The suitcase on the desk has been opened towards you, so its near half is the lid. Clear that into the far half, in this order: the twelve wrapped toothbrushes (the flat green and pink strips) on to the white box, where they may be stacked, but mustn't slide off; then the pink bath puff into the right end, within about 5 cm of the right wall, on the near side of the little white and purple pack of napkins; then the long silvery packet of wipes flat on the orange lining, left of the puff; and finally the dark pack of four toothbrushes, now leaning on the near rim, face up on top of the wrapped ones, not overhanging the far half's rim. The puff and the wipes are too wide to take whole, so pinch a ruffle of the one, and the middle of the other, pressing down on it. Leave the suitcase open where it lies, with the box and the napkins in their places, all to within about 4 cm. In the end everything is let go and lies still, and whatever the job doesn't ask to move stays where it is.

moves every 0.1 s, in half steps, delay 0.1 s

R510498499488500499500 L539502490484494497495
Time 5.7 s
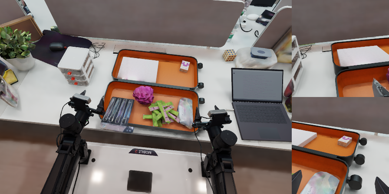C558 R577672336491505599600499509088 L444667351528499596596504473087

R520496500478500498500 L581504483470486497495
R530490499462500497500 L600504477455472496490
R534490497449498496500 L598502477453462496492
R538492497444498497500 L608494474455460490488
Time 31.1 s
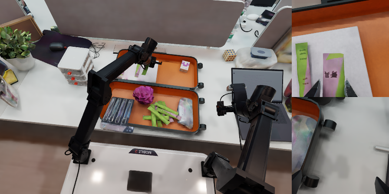C558 R598666335495583555600502506088 L506686425512580559597502477024

L471570553499480494490
L492568527500490496490
L501562514498496498490
L501550506496498502490
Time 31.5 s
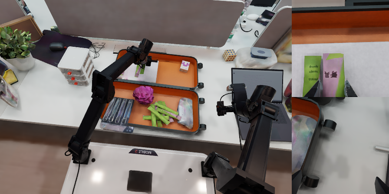C558 R598666335495583555600502506088 L504697429509581558599501483024

L501542506494498503490
L498526504496500502514
L498512500498500502509
L498504502500500500507
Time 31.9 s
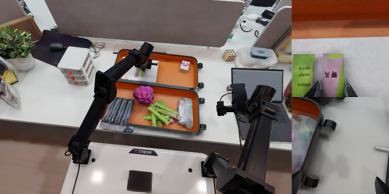C558 R598666335495583555600502506088 L504702430508582556599502484033

L498504502
L498504502
hold
hold
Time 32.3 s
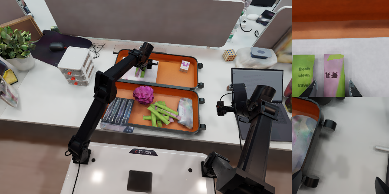C558 R598666335495583555600502506088 L504702430508582557599502484033

hold
hold
hold
L499466490
L498430480
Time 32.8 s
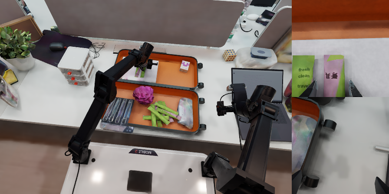C558 R598666335495583555600502506088 L504702430508582556599502484033

L505414441498488496500
L520414408497476490500
L533438379497466486500
L535460368495462484500
